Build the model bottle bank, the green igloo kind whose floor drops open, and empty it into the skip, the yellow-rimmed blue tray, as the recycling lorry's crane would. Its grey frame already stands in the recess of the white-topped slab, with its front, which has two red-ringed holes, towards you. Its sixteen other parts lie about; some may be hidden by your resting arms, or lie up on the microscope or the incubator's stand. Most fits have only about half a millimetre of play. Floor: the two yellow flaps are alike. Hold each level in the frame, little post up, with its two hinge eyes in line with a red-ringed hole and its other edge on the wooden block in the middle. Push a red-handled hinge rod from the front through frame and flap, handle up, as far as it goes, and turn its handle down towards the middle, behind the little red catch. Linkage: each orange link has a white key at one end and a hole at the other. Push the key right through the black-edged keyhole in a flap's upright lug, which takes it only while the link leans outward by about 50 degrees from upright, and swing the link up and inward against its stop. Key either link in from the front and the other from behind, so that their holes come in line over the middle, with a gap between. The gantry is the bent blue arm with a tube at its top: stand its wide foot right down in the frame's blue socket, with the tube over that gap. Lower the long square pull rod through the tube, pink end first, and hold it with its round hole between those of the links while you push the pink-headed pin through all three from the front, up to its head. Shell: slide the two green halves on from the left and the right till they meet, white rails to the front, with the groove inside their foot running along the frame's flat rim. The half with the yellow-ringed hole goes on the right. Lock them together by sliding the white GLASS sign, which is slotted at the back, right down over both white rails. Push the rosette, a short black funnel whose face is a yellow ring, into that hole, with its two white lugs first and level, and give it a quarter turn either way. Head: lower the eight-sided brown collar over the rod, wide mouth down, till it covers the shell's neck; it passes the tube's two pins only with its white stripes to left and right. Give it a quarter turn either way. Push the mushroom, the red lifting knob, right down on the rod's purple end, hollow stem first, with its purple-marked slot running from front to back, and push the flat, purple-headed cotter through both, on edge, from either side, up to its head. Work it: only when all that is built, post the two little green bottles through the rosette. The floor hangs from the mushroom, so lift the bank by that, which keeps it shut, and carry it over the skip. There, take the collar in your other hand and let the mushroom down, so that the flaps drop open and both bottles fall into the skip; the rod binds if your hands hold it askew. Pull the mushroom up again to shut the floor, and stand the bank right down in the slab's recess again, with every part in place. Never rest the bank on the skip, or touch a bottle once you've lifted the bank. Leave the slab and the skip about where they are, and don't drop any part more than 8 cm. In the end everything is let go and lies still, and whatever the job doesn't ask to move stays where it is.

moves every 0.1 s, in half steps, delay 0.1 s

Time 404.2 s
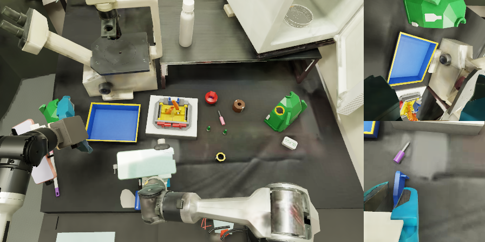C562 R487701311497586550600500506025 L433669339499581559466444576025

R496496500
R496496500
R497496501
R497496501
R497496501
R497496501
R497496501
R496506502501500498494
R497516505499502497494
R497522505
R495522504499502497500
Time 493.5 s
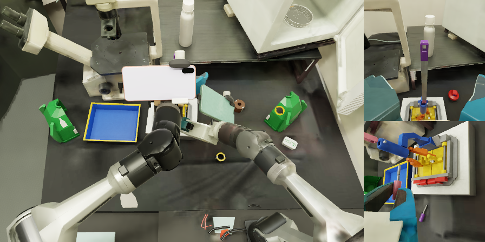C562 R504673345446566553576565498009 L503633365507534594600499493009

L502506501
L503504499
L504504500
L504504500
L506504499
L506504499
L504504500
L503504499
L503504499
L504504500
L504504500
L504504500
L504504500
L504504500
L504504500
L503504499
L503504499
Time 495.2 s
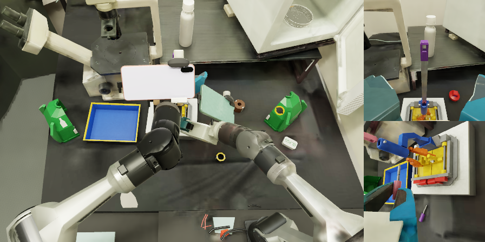C562 R504673345446566553576565498009 L503633365507534594600499493009

hold
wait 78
L499500497
hold
hold
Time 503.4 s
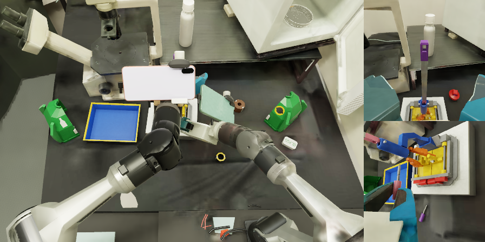C562 R504673345446566553576565498009 L503634365508534594600499492009

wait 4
L498502499
L498506499
L500508500
L502510501
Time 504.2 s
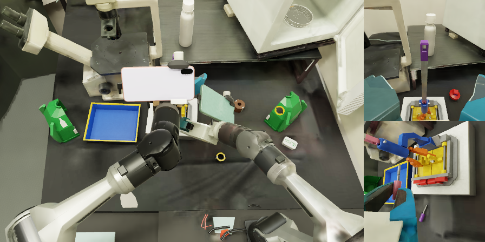C562 R504673345446566553576565498009 L502634365507534594600499493009

L503510499
L503510499
L503510499
L503508499
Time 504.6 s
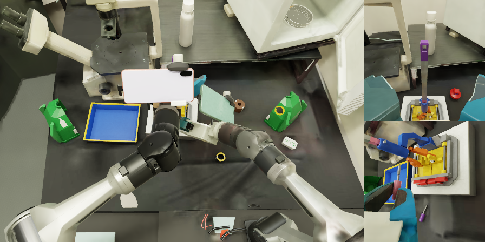C562 R504673345446566553576565498009 L502636365507534594600499493009

L504508500
L503504499
hold
hold
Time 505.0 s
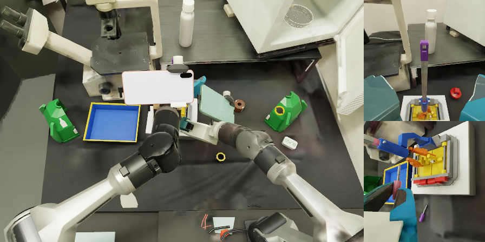C562 R504673345446566553576565498009 L502637365507534594600499493009

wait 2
R500506500 L503510499
R500514500 L503522499
R500520500 L503530499
R500522504 L504534500
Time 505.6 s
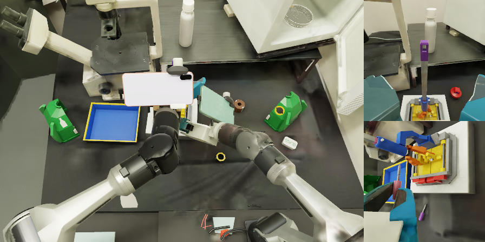C562 R504674345446566552576565497009 L502639365507534594600499493009

R500522507 L503532499
R500524507 L502532501
R500526507 L500532500
R500528507 L500530500
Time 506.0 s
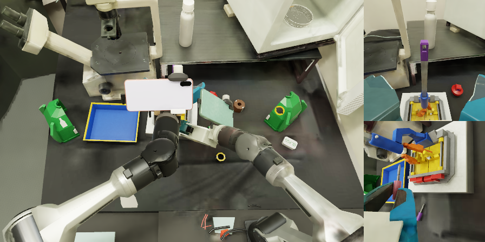C562 R504677345445565553576565498009 L502645365507534594600500492009

R500522507 L500522500
R496516510 L500516500
R493512512 L500514500
R490510513 L500518500
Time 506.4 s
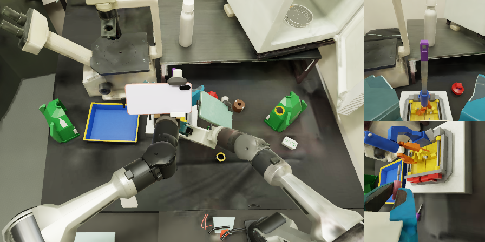C562 R503679345446565553576565497009 L502647365508533594600499492009

R487508513 L502522501
R484504514 L502526501
R483500516 L502528501
R487498513 L502530501
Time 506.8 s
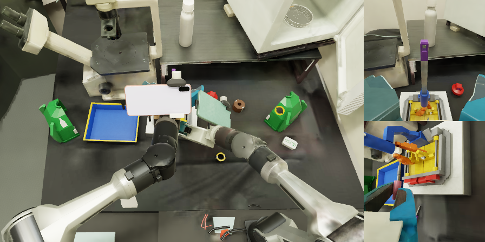C562 R503681346446566553576565497009 L502648365508532594600499492009

R491498511 L502532501
R493498507 L502530501
R493498507 L502526501
R494498506 L502526501
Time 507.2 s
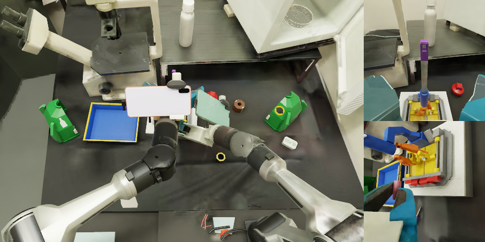C562 R502681347446566553576565497009 L502649365508532595600499492009

R494498506 L500524500
R494498506 L500522500
R494498506 L500522500
R494498506 L500520500
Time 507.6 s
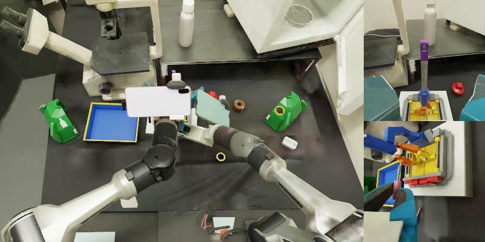C562 R502681347446566553576565497009 L502650365508532594600499492009

R494498506 L500520500
R495500504 L500520500
R496500502 L500520500
L500520500
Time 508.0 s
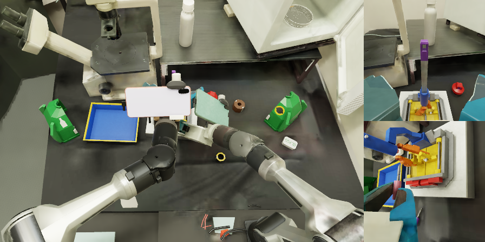C562 R501681347446565553576565497009 L502650365508532594600499492009

L500520500
L500518500
L500514500
L500506500
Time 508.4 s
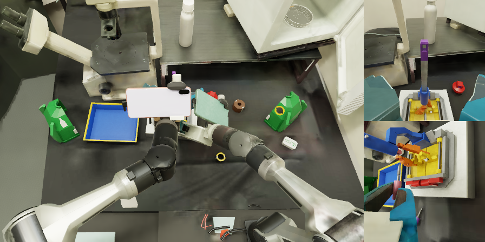C562 R501681347446565553576565497009 L502651365508533594600499492009

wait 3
R500500504 L501504498
R499500506502500501500 L503504499
R498500508 L503504499
R498500508 L503504499
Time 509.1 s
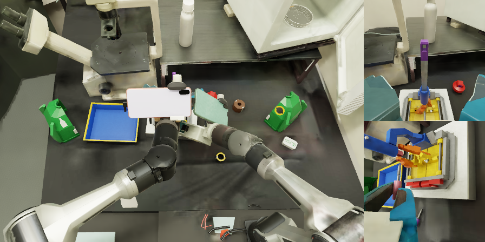C562 R501681348446565553576565498009 L503652365508533594600499492009

R497500505 L503504499
L503504499
hold
hold
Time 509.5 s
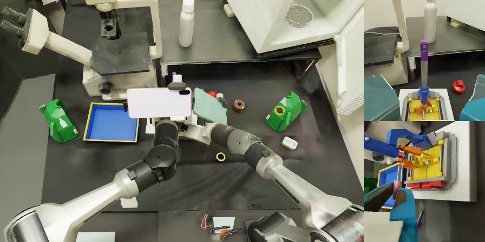C562 R500681349446565553576565498009 L503652365508533594600499492009

hold
hold
hold
hold
hold
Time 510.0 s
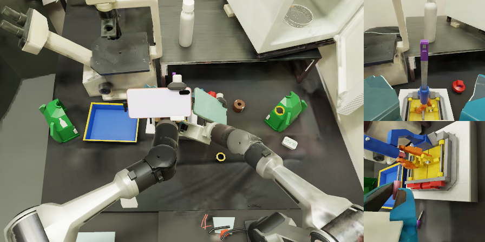C562 R500681349446565553576565498009 L503652365508533594600499492009

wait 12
L500496500
L500494500
L500494500
L500494500
L501494498
L500494500
L500494500
L500494500
L501494498
L500494500
L500496500
L501494498
L500494500
L500494500
L500494500
L500494500
L500494500
L500494500
L500494500
L500494500
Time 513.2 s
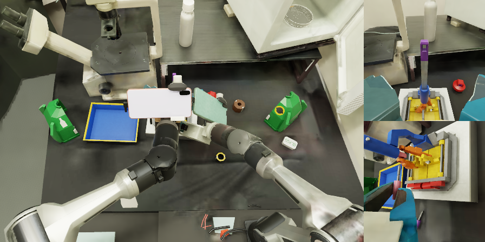C562 R500681349446565553576565498009 L503653365508534594600499492009

L500496500
L500496500
L500496500
L500496500
L500496500
L500496500
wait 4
L500496500
L500494500
L500494500
L500494500
L500494500
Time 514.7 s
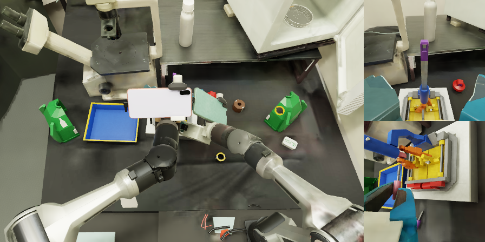C562 R500681349446565554576565498009 L503653365508534594600499492009

L500494500
L500496500
hold
hold
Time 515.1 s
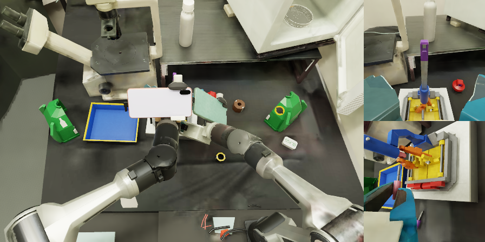C562 R500681349446565554576565498009 L503652365508534594600499492009

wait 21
R502502501502500501500
R503502502
R503502502
R504506500
R504508498
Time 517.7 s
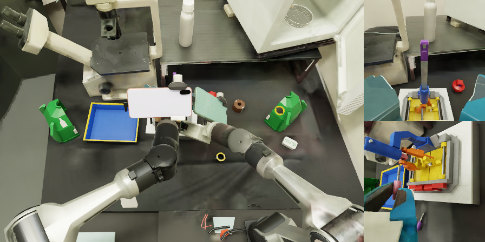C562 R500680350445564554575566499009 L503652365508534594600499492009

R504508498
R504508498
R504508498
R504508498
R504508498
R504508498
R504508498
R504508498
R504508498
R504506498
R504506498
R504506498
R504506498
R504506498
R504506498
R502506497
R502506497
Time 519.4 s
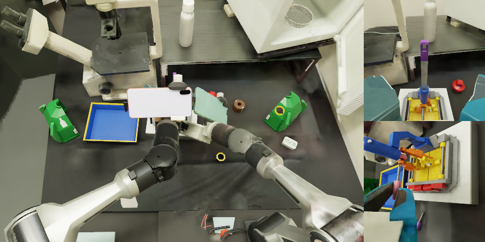C562 R500680349445564554575566499009 L503652365508534594600499492009

R501504498
R501504498
R501504498
R501504498
R501504498
R501504498
R502504497
R501504498
R501504498
R501504498
R501504498
R501504498
R501504498
R502504497
R501504498
R501504498
R501504498
R501504498
R501504498
R501504498
R501504498
R501504498
R501504498
R501504498
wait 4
R501502503
R500500507
R501500510
R500496512
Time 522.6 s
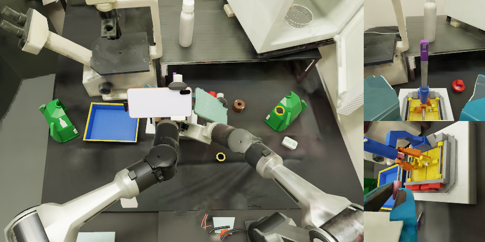C562 R501682350446564554576565498009 L503652365508534594600499492009

R497492512
R497490512
R497490512
R498490515
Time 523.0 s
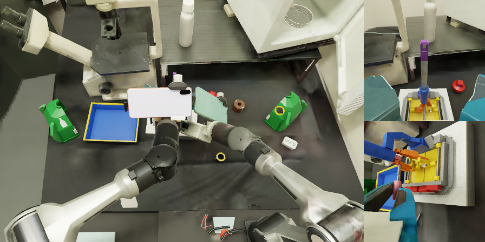C562 R501682351446565553576565498009 L503652365508534594600499492009

R498488518
R499486521
R501488522
R501488524
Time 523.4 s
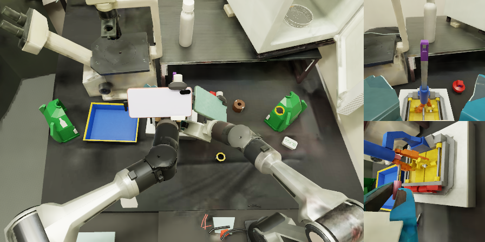C562 R501682351445565552576565499009 L503652365508533594600500492009

R502488527505504503500
R503488530505504503500
R503488530506504501500
R508490529504506500500
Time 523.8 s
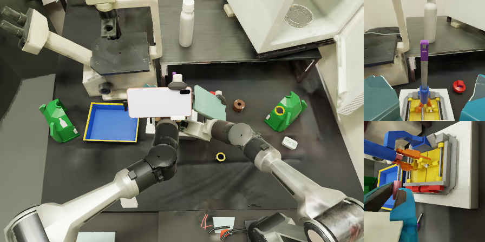C562 R500682351444565551575566500009 L503652365507533594600500492009

R508490529504506500500
R508488529504508500500
R508488529504508500500
R510488530504508500500
R508488529504506500500
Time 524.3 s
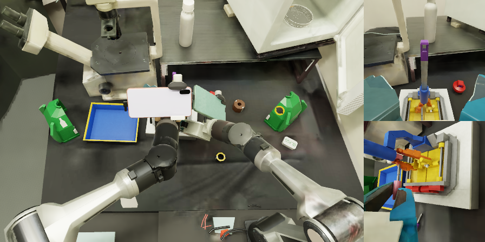C562 R500682351443565551575566500009 L503652365507533594600500492009

R508490529504506500500
R508488529504506500500
R510488530504508500500
R510490530504508500500
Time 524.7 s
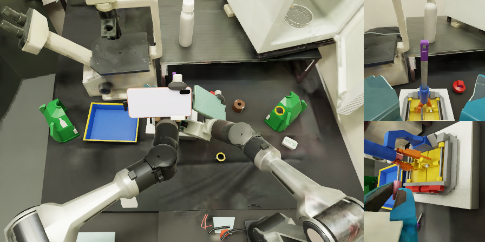C562 R499682351443565551575566500009 L503652365507534594600500492009

R510488530504508500500
R510488530504508500500
R508490521504508500500
R508490514506508499500
R507490507506508499500
R508490502506508499500
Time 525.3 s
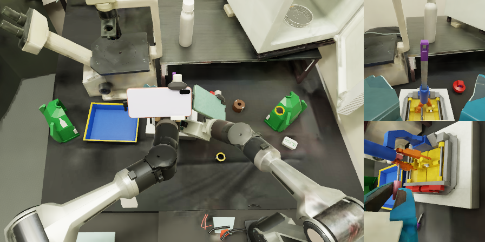C562 R499682351444565551575566499009 L503652365507534594600499492009

R507490500504506500500
R505488496503504502500
R500486488
R496486483
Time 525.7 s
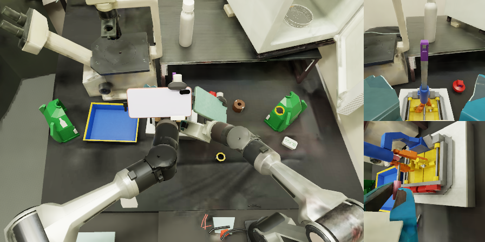C562 R501683351446565554576565497009 L503652365507534594600499492009

R496486488
R495488492
R496488495
R496488495
